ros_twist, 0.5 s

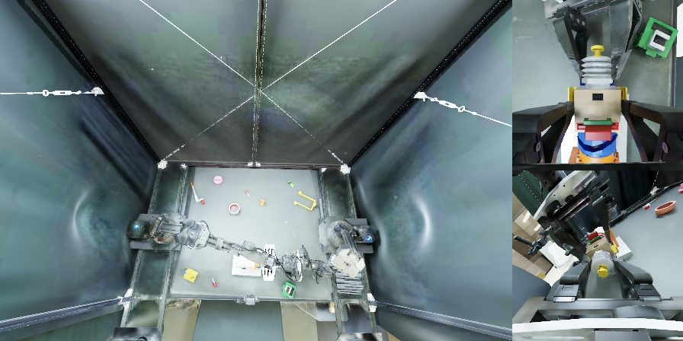R -158 -140 87, 4 100 0, 85 -4 -53, 40. L -154 -90 112, -4 -26 -96, -100 4 3, 52. Camera -196 16 1252, 43 -2 -90, 1 -100 3

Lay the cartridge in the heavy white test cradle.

right_twist: {linear: {x: 0.002, y: 0.000, z: 0.000}, angular: {x: 0.00, y: 0.02, z: 0.00}}
right_gripper: {position: 0.058}
left_twist: {linear: {x: 0.000, y: 0.000, z: 0.000}, angular: {x: -0.01, y: 0.01, z: -0.01}}
left_gripper: {position: 0.064}
